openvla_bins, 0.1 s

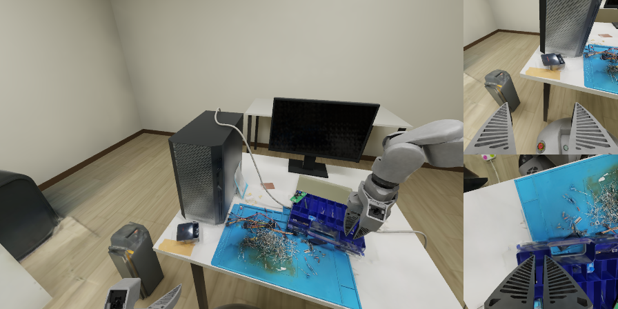R 401 264 627, 3 81 59, -85 -29 44, 14. L -207 369 511, -2 19 98, 100 0 2, 119. Base. Camera 641, 0 -87 -50

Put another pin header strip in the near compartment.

123 129 128 128 132 130 30 128 128 128 128 128 128 252 128 128 128
